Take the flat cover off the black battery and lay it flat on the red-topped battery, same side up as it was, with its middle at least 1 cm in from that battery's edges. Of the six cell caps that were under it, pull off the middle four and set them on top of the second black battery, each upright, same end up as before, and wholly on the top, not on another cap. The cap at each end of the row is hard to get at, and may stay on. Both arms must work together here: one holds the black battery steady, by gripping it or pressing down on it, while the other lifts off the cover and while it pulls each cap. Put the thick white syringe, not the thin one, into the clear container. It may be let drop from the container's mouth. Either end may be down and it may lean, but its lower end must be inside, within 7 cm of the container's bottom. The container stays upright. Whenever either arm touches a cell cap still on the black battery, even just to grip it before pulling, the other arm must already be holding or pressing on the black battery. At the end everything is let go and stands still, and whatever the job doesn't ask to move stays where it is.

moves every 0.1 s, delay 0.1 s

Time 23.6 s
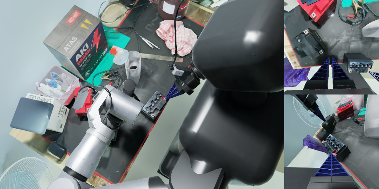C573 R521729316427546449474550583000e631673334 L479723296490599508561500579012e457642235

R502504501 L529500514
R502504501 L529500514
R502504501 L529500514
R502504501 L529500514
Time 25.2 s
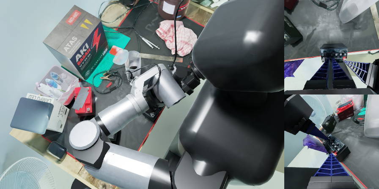C573 R521729316427546449474550583000e631673334 L508726309490599508562499579012e464648264

R502504501 L499504502
R502504501 L500504502
R502504501 L500504502
R502504501 L500503501
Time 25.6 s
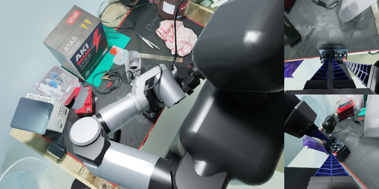C573 R521729316427546449474550583000e631673334 L508727310489599508562500579012e464647265

R502504501
R502504501
R502504501
R502504501
R502504501
R502504501
R502504501
R502504501 L501504499
R502504501 L501508499
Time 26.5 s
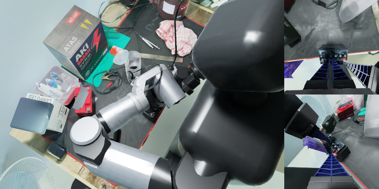C573 R521729316427546449474550583000e631673334 L508728310489599509562500579012e464648265

R502504501 L501509499
R502504501 L500508500
R502504501 L500506500
R502504501 L500504500
